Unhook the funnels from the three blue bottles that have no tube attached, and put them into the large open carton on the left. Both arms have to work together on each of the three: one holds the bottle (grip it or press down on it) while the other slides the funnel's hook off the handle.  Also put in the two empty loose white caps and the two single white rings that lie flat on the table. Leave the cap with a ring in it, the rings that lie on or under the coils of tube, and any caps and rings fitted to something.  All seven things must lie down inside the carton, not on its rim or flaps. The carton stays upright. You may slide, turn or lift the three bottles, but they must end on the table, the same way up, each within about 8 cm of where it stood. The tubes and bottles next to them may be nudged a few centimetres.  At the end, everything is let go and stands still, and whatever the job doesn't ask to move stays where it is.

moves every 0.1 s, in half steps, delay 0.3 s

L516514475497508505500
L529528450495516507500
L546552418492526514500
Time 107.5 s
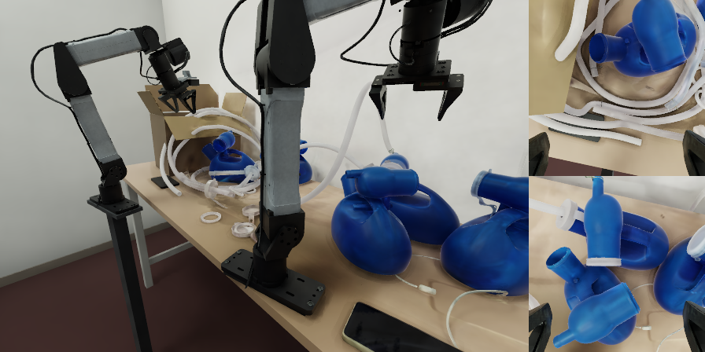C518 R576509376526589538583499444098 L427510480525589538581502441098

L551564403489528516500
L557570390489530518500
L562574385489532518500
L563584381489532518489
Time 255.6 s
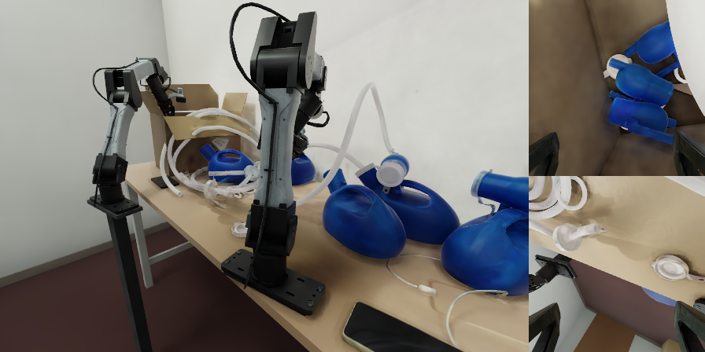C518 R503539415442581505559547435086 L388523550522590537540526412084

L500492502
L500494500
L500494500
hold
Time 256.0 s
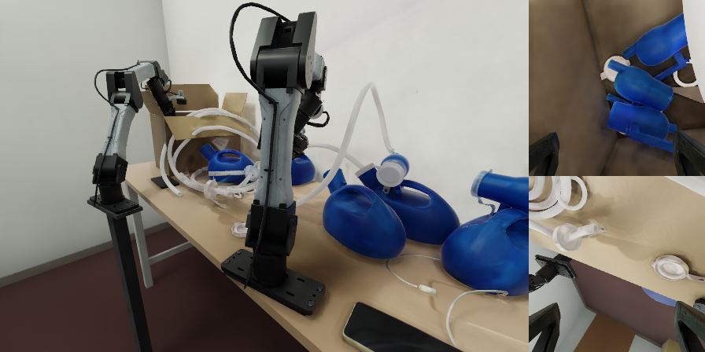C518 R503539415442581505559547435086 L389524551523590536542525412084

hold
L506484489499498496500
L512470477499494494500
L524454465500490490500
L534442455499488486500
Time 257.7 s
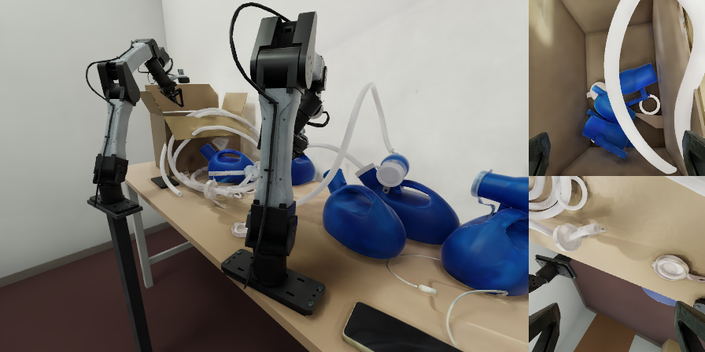C518 R503539415442581505559547435086 L402504538533583544558519421097

L505488481
L503490483
L503492483
L503492483
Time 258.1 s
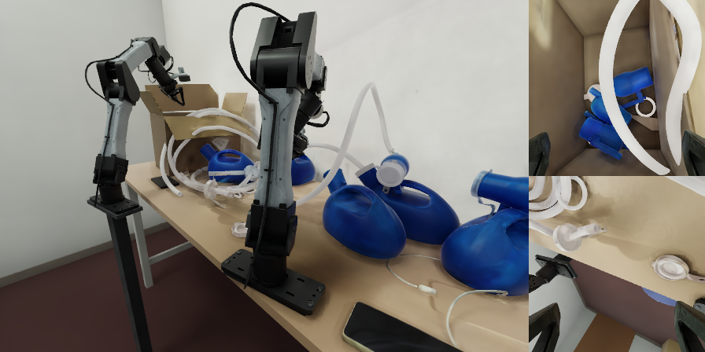C518 R503539415442581505559547435086 L403502537534583544558518421097

L503492485
L504494491
L501500496
hold
hold
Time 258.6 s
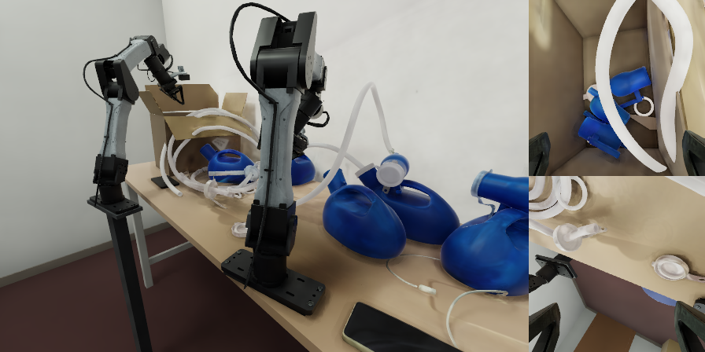C518 R503539415442581505559547434086 L404501535534583545558519421097

hold
hold
hold
hold
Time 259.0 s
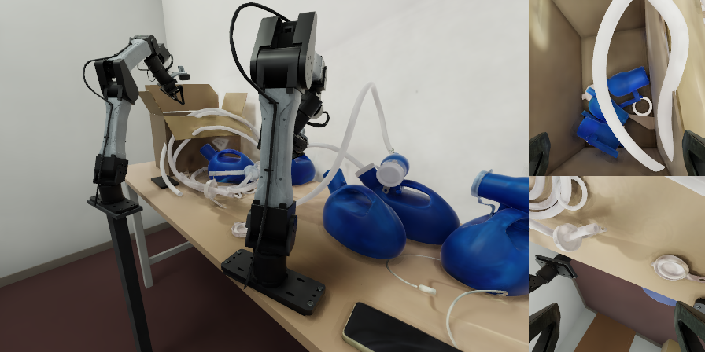C518 R503539415442581505559547434086 L404501534535583544558518420097

hold
hold
hold
hold
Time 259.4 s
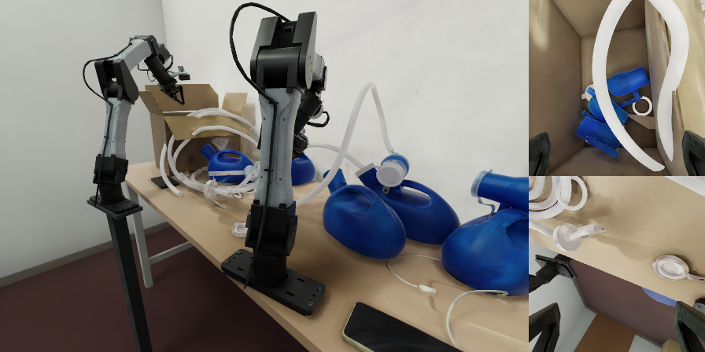C518 R503539415442581505559547434086 L404501534534583544558518420097

hold
hold
hold
hold
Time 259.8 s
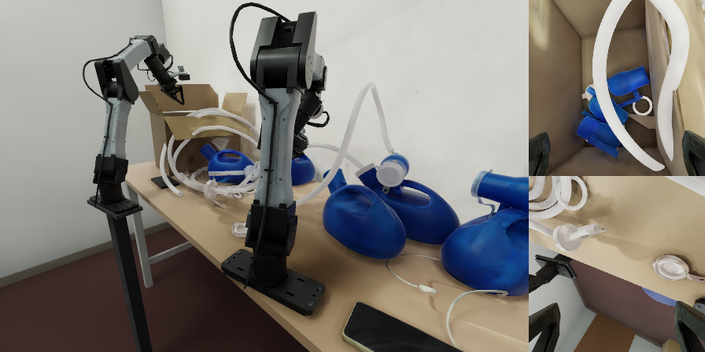C518 R503539415442581505559547434086 L404501534534583544558518420097

hold
hold
hold
hold
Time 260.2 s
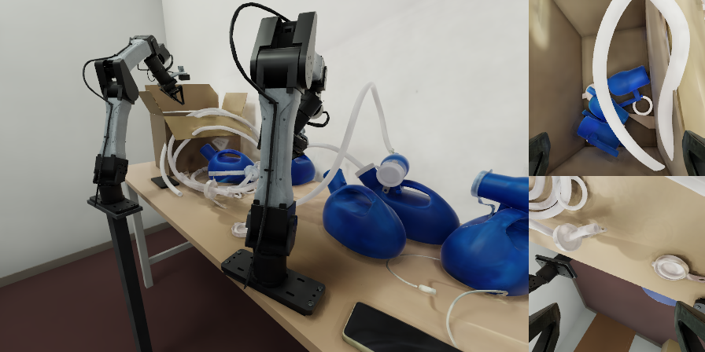C518 R503539415442581505559547434086 L404501534534583544558519421097

done
